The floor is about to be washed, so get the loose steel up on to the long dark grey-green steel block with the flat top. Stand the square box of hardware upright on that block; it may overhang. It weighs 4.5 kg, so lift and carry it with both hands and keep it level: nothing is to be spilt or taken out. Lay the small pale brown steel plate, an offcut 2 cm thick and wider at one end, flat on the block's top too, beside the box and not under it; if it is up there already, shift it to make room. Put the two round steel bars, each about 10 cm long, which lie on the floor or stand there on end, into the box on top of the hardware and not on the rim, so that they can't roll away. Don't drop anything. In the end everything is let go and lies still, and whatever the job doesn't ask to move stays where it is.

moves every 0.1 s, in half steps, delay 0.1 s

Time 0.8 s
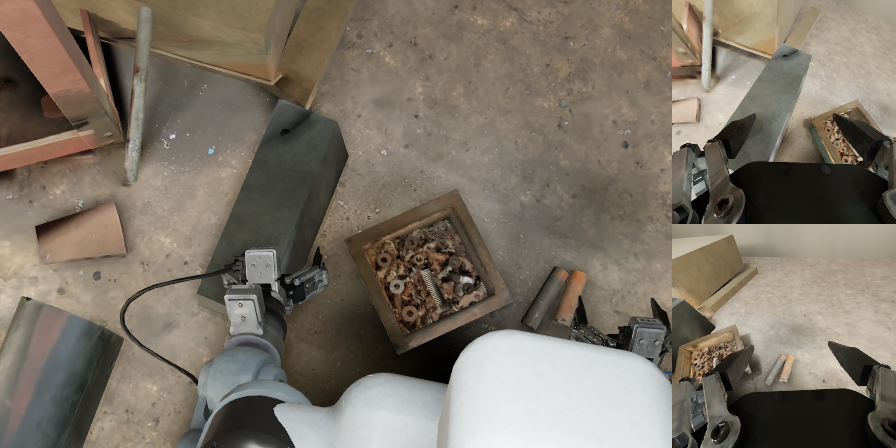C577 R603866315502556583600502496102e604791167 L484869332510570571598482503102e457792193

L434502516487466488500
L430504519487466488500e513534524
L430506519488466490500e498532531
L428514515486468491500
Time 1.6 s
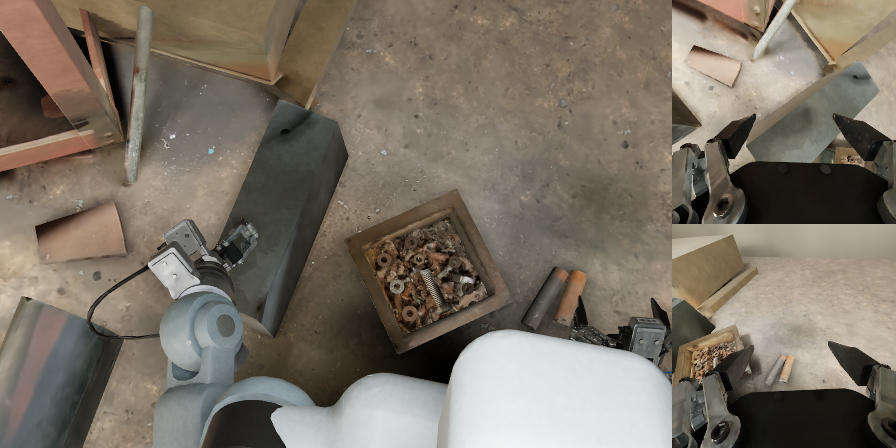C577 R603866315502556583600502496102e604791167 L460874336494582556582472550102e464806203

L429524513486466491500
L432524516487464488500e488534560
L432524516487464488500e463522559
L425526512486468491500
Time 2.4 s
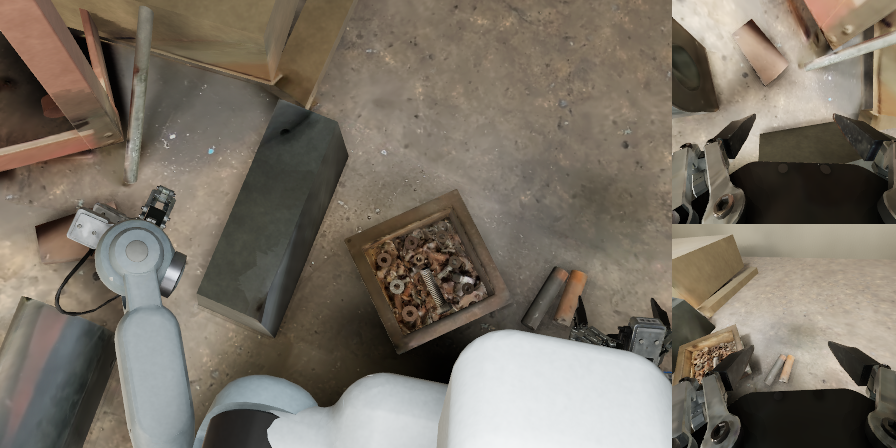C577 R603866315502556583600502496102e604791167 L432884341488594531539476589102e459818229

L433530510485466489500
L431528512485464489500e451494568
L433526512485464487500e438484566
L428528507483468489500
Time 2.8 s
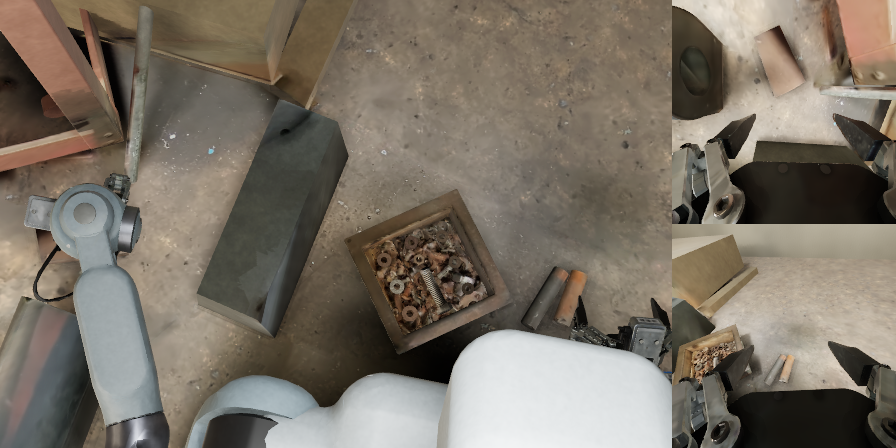C577 R603866315502556583600502496102e604791167 L420889343490597521518481597102e452819240

L436532507483466487500
L435530510485464487500
L437526511487466488500e453474569
L460518504490480492500e452470537
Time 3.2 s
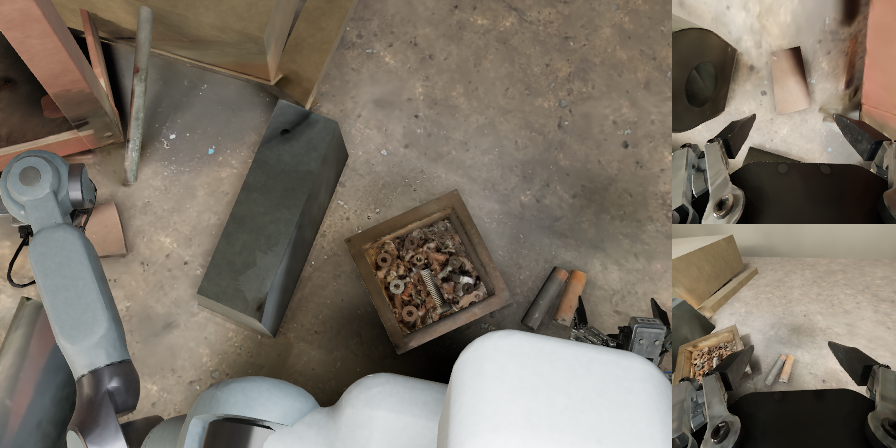C577 R603866315502556583600502496102e604791167 L407894345495600508493492599102e445817255

L471526498491488496500
L484536499493490495500
L482534500495490497500
L484524501495492497500e475482517
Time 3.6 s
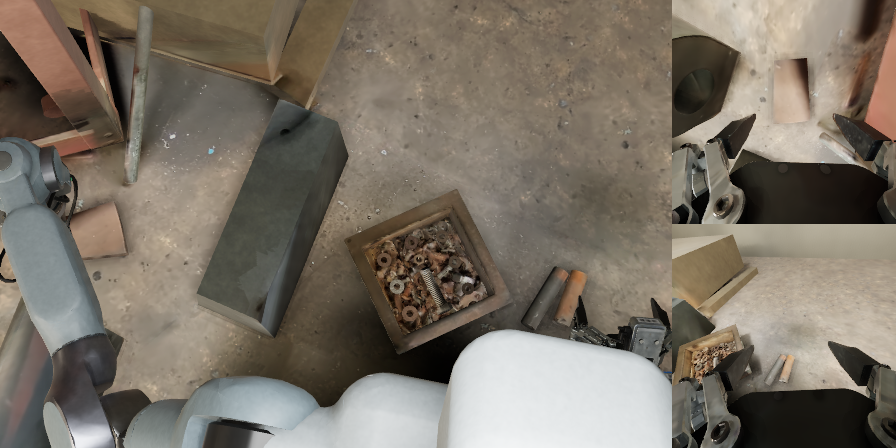C577 R603866315502556583600502496102e604791167 L401899346499600502481498598102e439813263

L492522500498494498500e473480508
L491520496
L501520494
L501518494
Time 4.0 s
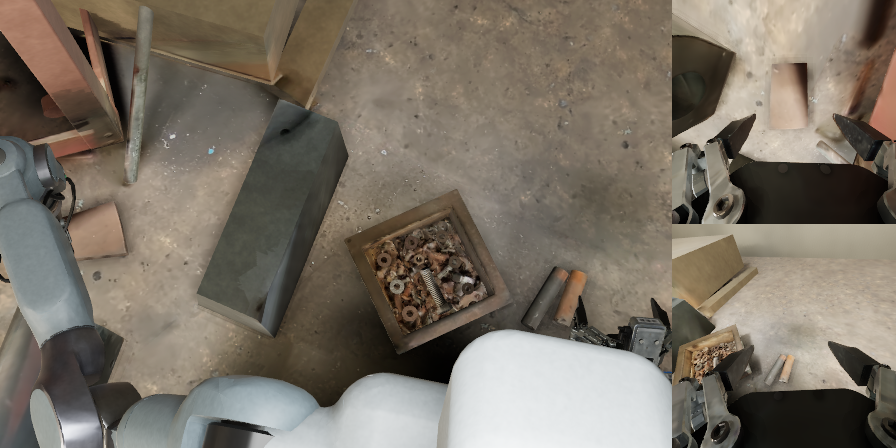C577 R603866315502556583600502496102e604791167 L398903347500600501477499597102e435811265

L502518498e488490502
L502518500e484488503
L494512493
L496508493
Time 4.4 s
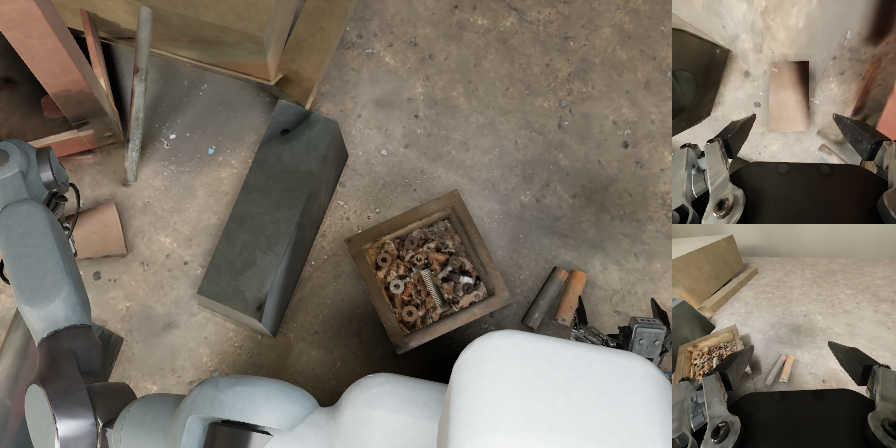C577 R603866315502556583600502496102e604791167 L398907347500600501477499597102e434810266

L499502496
hold
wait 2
L498522498
L495544497498502500500
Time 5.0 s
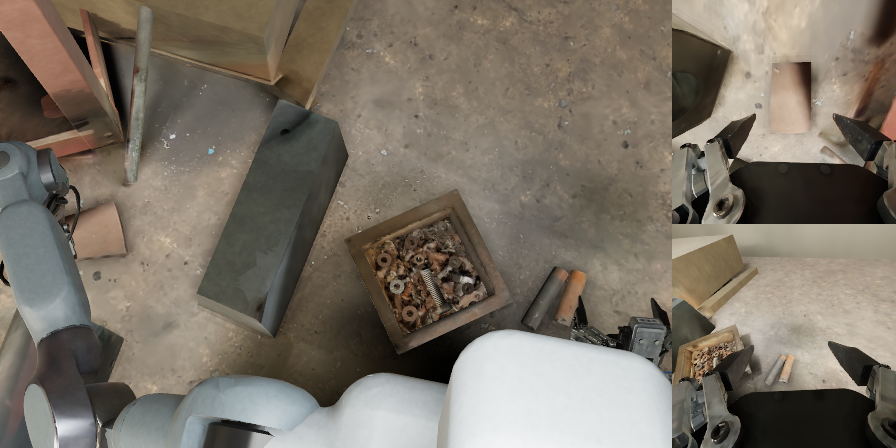C577 R603866315502556583600502496102e604791167 L398908346500600501477499597102e434809266

L497560495
L501558496
L503548495
L504538497
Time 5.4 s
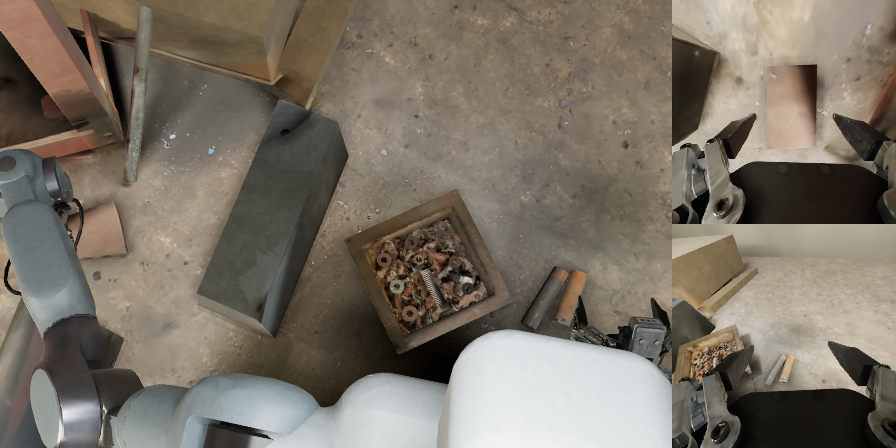C577 R603866315502556583600502496102e604791167 L397918346499600500478500597102e435810270

L504532499
L504526499
L504514499500500498460
L504504499500500498460
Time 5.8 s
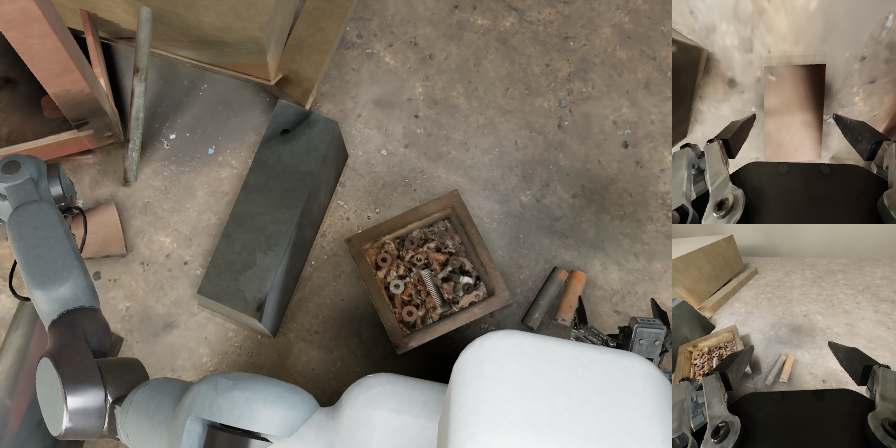C577 R603866315502556583600502496102e604791167 L397923346500600500477500597102e436810273

L504500501500500500460
L503500504500500500460
L503500504502502500460
L503500504502502500460
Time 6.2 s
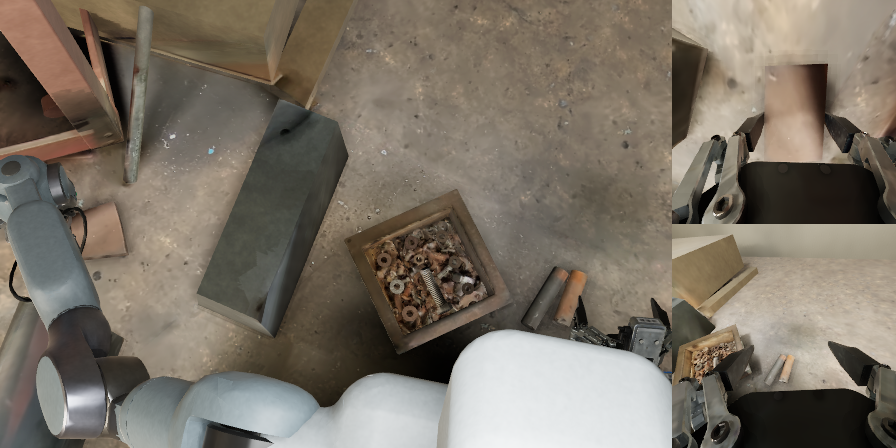C577 R603866315502556583600502496102e604791167 L397924345500600500477500597076e436810273

L503494504
L503486504
L503476504
L497466507
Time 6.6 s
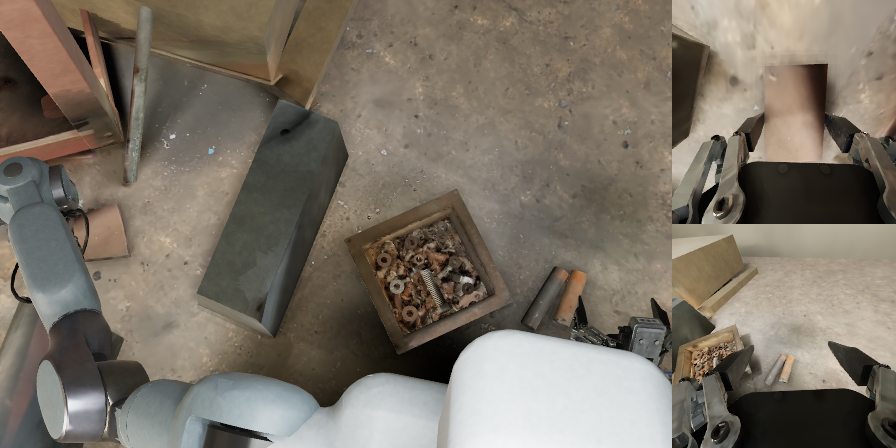C577 R603866315502556583600502496102e604791167 L398923344501600499478501598076e436810272

L489470517
L486476523
L486482519
L485482517
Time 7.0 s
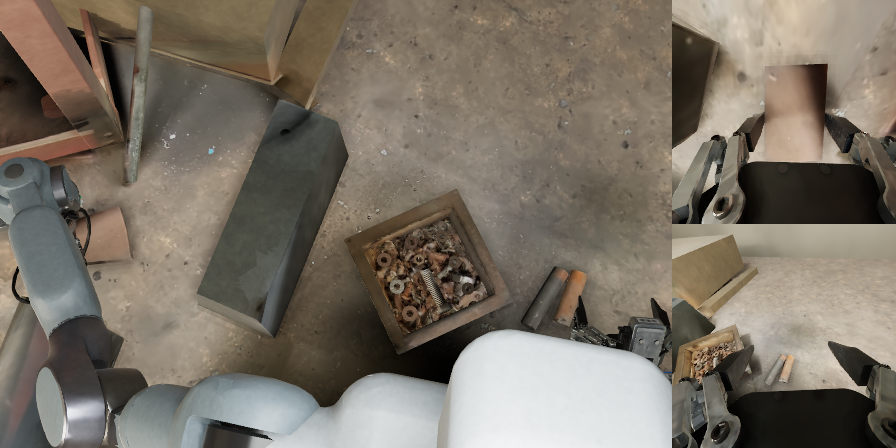C577 R603866315502556583600502496102e604791167 L399922343501600498478502598076e436811270

L485482517
L485482517
L489486515
L494492509
L499496506
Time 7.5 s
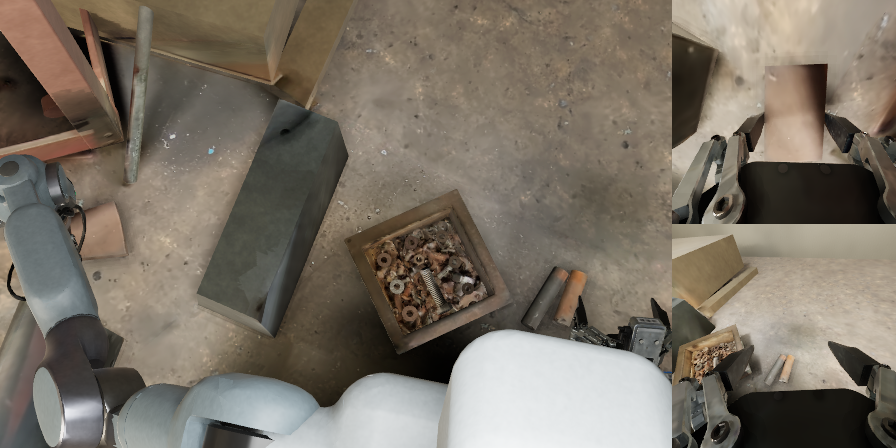C577 R603866315502556583600502496102e604791167 L398920345500600500478500598076e436810270

L499498504
hold
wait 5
L507486496
L515474495500504500490
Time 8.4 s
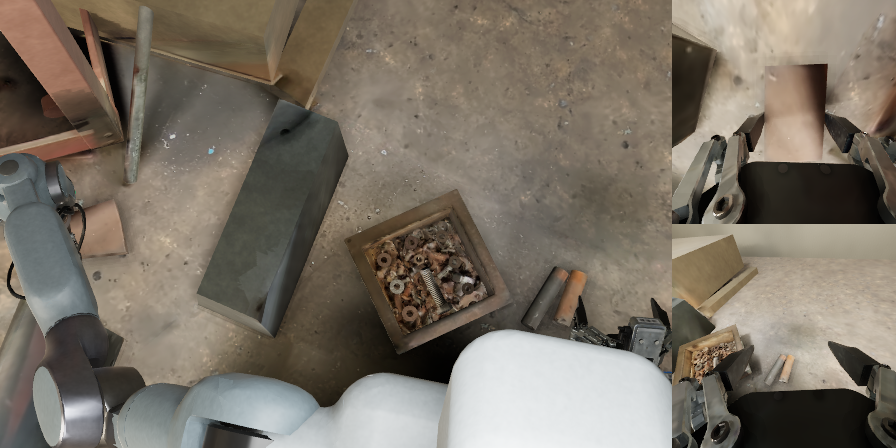C577 R603866315502556583600502496102e604791167 L398919345500600500478500598076e436810270

L531452491500510500490
L542438487500512500490
L557424482500516500490
L570416481502518500490
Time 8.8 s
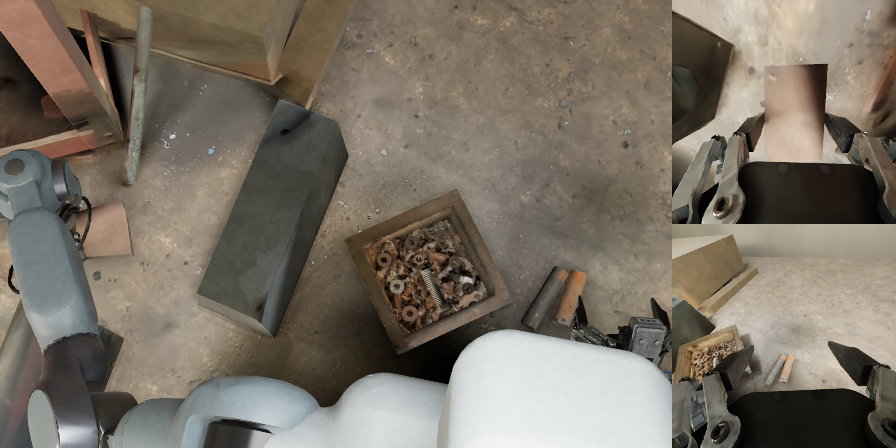C577 R603866315502556583600502496102e604791167 L403909343500600499484501599076e434810262

L579414477502520500490e466472434
L583416477502520500490e455460440
L578424471498522502490
L582436471498520500490
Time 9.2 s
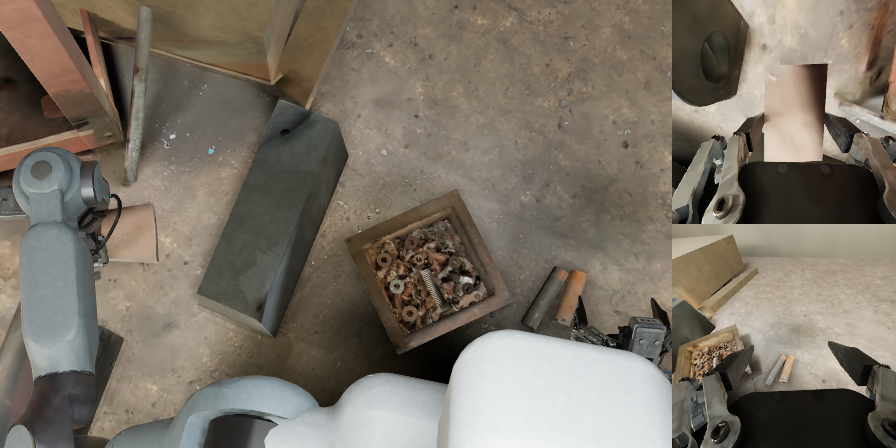C577 R603866315502556583600502496102e604791167 L418892339500600500496500600076e428805250

L576450474500516500490e469464470
L567458478502512500490e461454478
L560464473500514502490
L563468470498512500490
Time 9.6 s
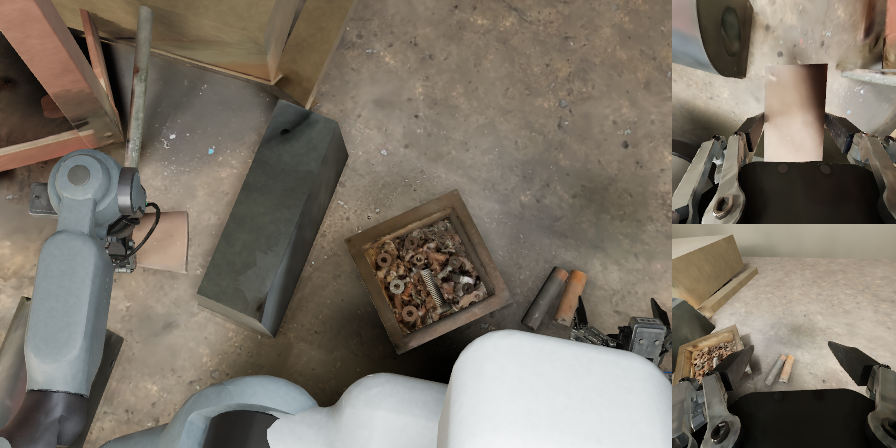C577 R603866315502556583600502496102e604791167 L431881335500600501505500600076e422798245

L568470474498512498490e471464496
L565470476500512498490e462454502
L562474475500514500490
L569480467498514500490
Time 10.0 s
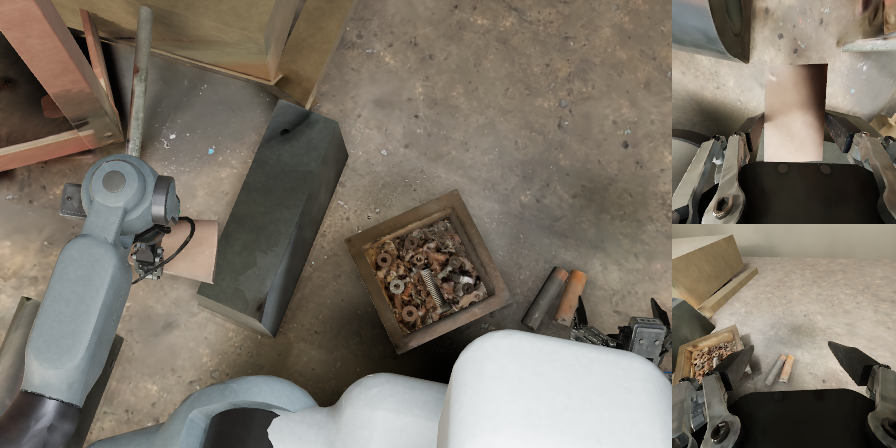C577 R603866315502556583600502496102e604791167 L443874331500600501513499599076e417792245

L573486468498514500490e476468513
L572488471500512498490e470460523
L568506472498512500490
L563522468498512498490
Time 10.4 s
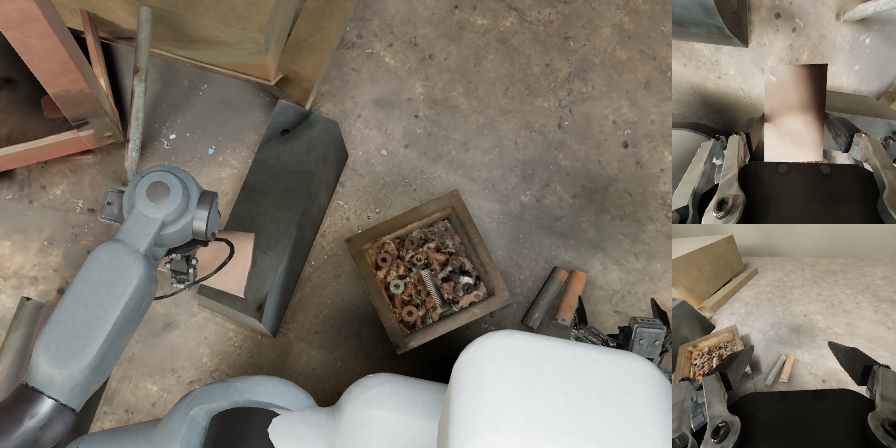C577 R603866315502556583600502496102e604791167 L456871327499600501522499598076e413786248

L546520478498508498490e486482523
L532524487500504498490e481474528
L521528492
L520532488498502498490
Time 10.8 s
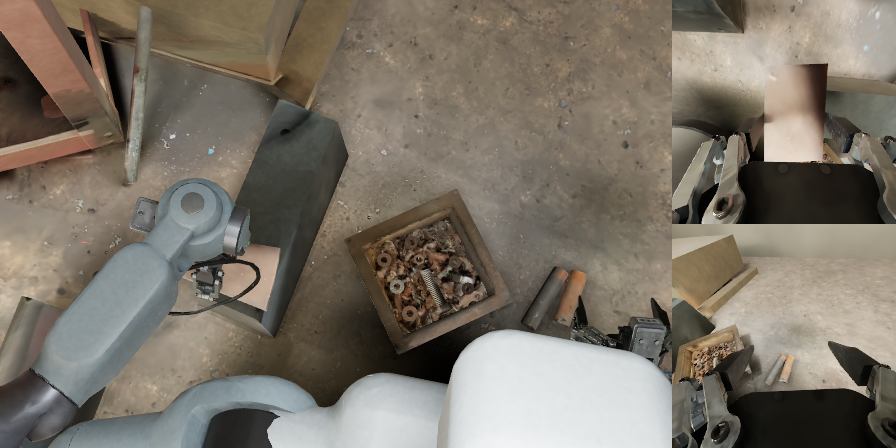C577 R603866315502556583600502496102e604791167 L464875324500600501527499596076e411783252

L519528486e492488522
L515518493500502500490e485476528
L503514495
L505518493
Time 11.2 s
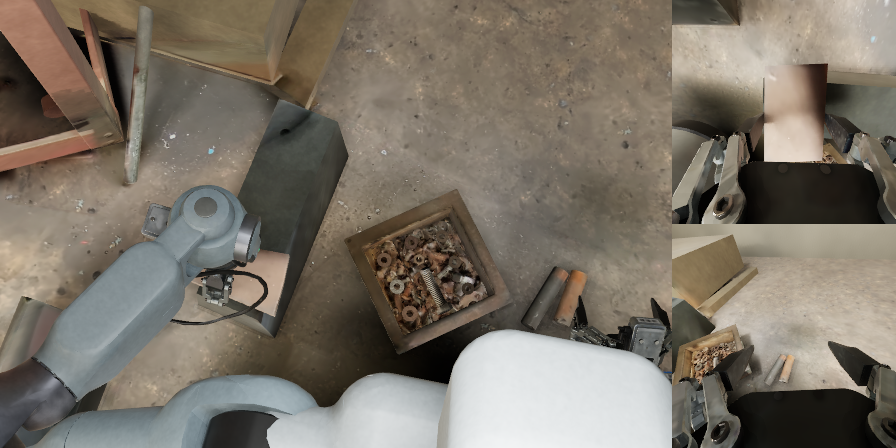C577 R603866315502556583600502496102e604791167 L466879323499600500528500596076e410782256

L505520493
L505520495e497492513
L505520495e495490517
L503514495
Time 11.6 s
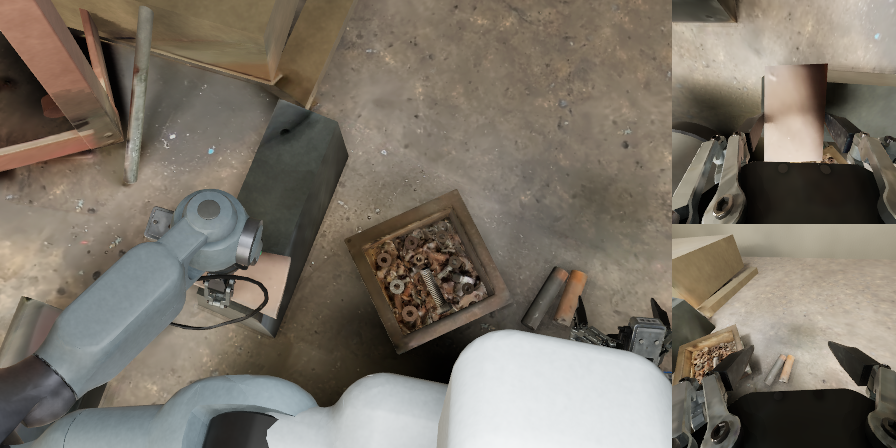C577 R603866315502556583600502496102e604791167 L467882323500600501528500596076e409781257

L503510493
L503504495
L503504495
L503504495
L503504495
L503504495
L502504498
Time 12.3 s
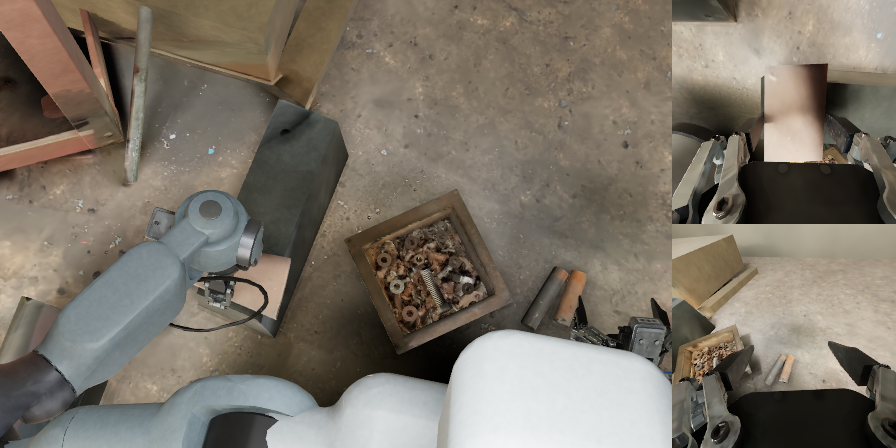C577 R603866315502556583600502496102e604791167 L467883323500600500528500596076e409780258

L502502498
hold
hold
L502500498498500498526
L500500498498500498526
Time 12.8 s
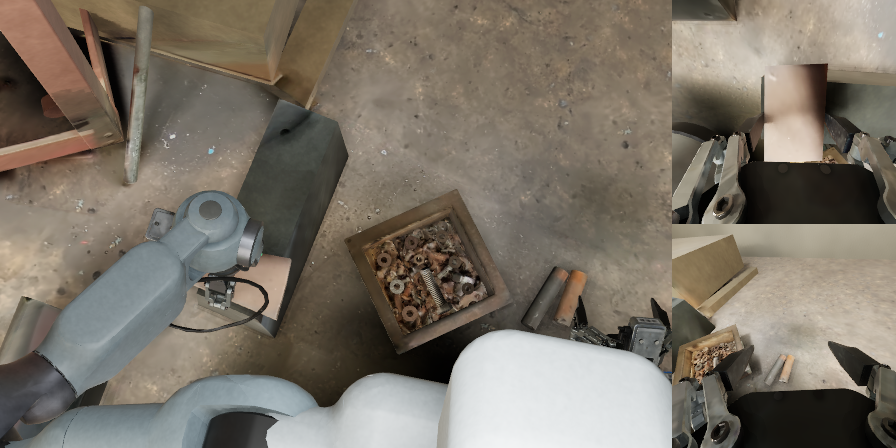C577 R603866315502556583600502496102e604791167 L467883323500600500528500596076e409781258

L500502500500500500523
L496506493498500500508
L498506492
L499504494
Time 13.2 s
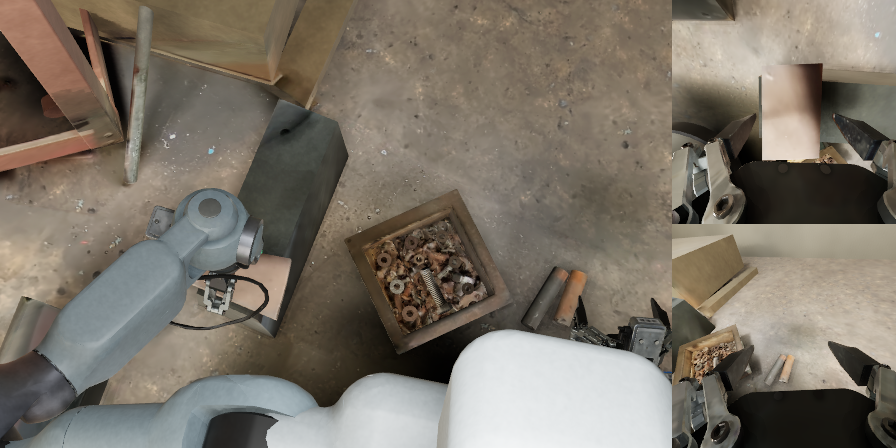C577 R603866315502556583600502496102e604791167 L467882323500600500528499596101e409781258

L497504496
hold
R491506506496496503500 L500478498
R482510510493492506500 L500454498
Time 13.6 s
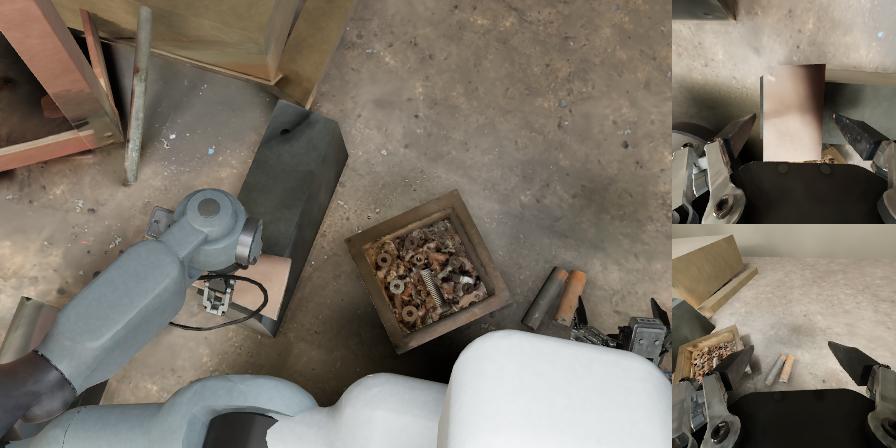C577 R603866315502556583600502497102e605792168 L467882323500600499528501596101e409780258

R473512518489488506492 L519442502506508501495
R465516520487486507492 L538444498512516499495
R460514525488484509488 L561466489513522495488
R458518525486482511492e551532547 L567484490515524495490
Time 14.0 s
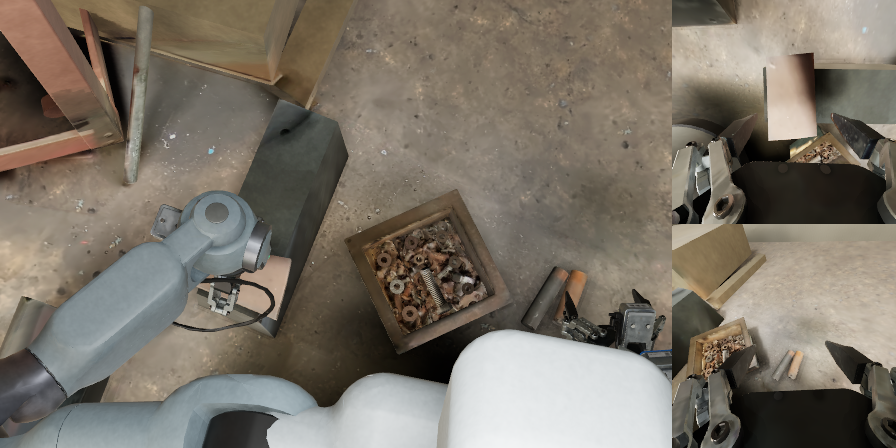C577 R597869318492563577600507505094e609796172 L471873322500600504535496594096e407776259

R461520527484482512489e557534556 L572494483515526495485
R462522524484480510492 L574492484515526495489e505510505
R458520525486482509489 L574494484515526495485
R460522525484482510492 L573494487515526495490
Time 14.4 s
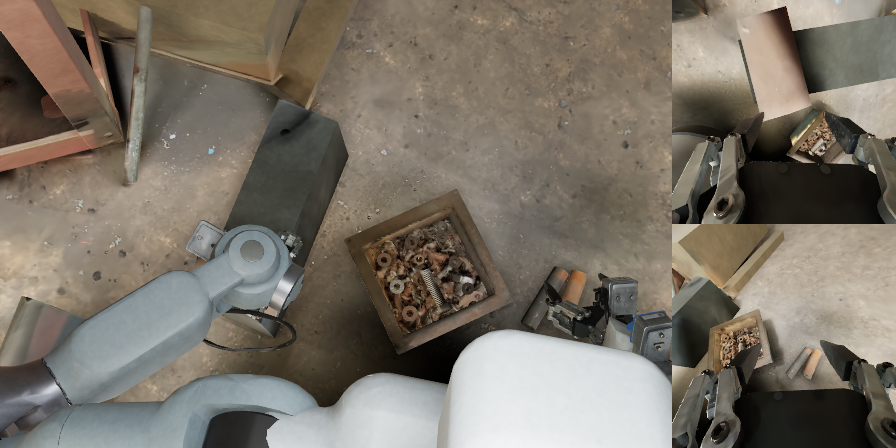C577 R589873322477570567597516516082e619803183 L484871320504599515550485585080e408778259

R458524525484482510489e576520582 L574498484515526495486
R463522528486482509492e626494602 L573500487517526494491
R464528522483480508489 L572504485517528494487
R466528521483480506493 L572508483515528495491
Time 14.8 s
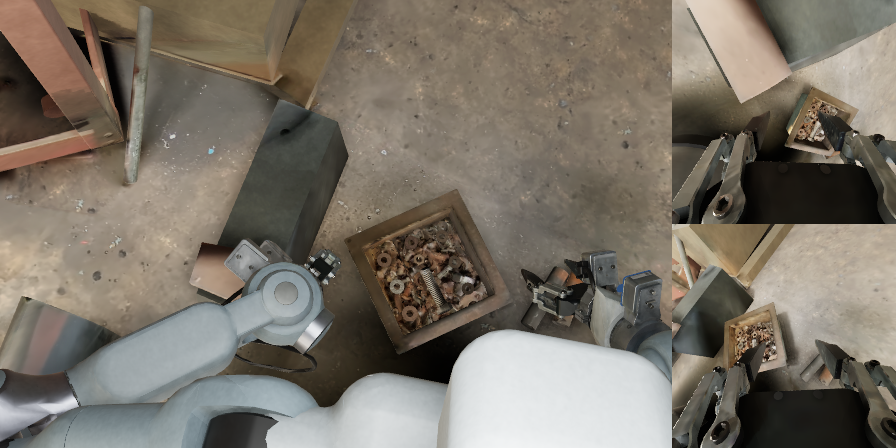C577 R580877327463575555593527526071e635805200 L498871318511596526565473571065e410783258

R464526522483480508490e587478621 L570518483515528495490
R466526523483480508493 L564524485515528495494
R470532525487484505490 L552542485516526497500
R472532520489486504493 L541550489514524497500
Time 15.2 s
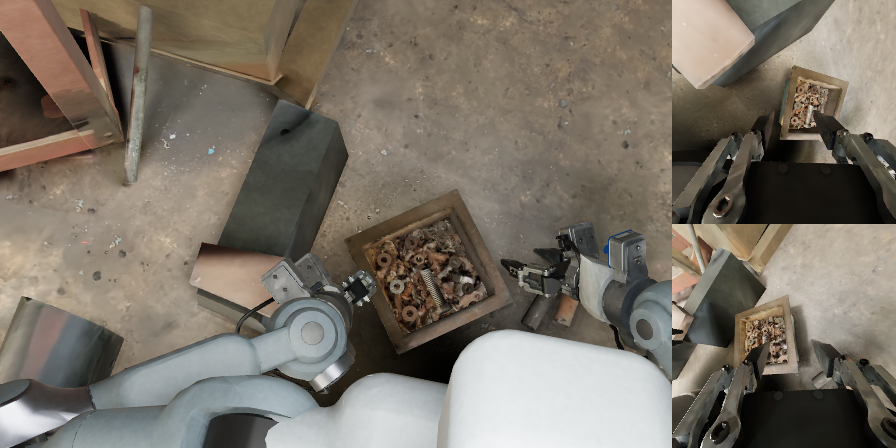C577 R571882332451577541587536534060e650802222 L511875316520591535576463553054e413788257

R484524510491492504500e521486563 L520538490506514499500
R489520508494496501500e517488550 L512534498504508499500e509514486
R493522508496496499500 L515532503506508499500e513518485
R489520506496496501500 L510536500504506499500
